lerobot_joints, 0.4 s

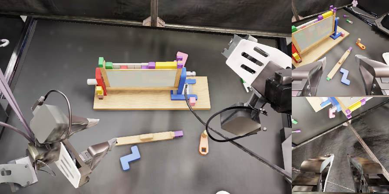R joints 10 -22 30 -55 79 -53, 137 -182 301, 76 25 -60, 9 88 47, 27. L joints -30 -1 37 71 57 -125, -19 68 187, 58 -64 -51, -68 -72 13, 57. Camera -168 -42 699, 42 5 -90, 11 -99 -1
{"right_j1.pos": 9.8, "right_j2.pos": -21.8, "right_j3.pos": 29.7, "right_j4.pos": -54.7, "right_j5.pos": 78.6, "right_j6.pos": -52.8, "right_grip.pos": 38, "left_j1.pos": -29.8, "left_j2.pos": -1.1, "left_j3.pos": 36.6, "left_j4.pos": 71.4, "left_j5.pos": 56.9, "left_j6.pos": -124.7, "left_grip.pos": 79}

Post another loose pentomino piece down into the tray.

{"right_j1.pos": 9.8, "right_j2.pos": -21.8, "right_j3.pos": 29.7, "right_j4.pos": -54.7, "right_j5.pos": 78.6, "right_j6.pos": -52.8, "right_grip.pos": 38, "left_j1.pos": -34.6, "left_j2.pos": 2.3, "left_j3.pos": 49.1, "left_j4.pos": 92.5, "left_j5.pos": 51.8, "left_j6.pos": -142.3, "left_grip.pos": 79}
